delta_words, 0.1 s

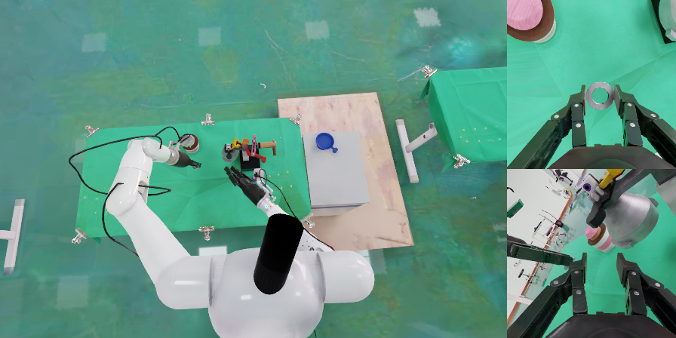R -110 1247 395, -66 23 72, 58 76 29, 39. L -277 1261 424, 22 96 19, 93 -15 -34, 37. Camera 1415, 0 95 30, 100 0 0

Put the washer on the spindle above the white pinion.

R right 0 tipaway 0 close 1 L right 35 up 40 away 10 tipaway 1 cw 3 tipright 1 close 37
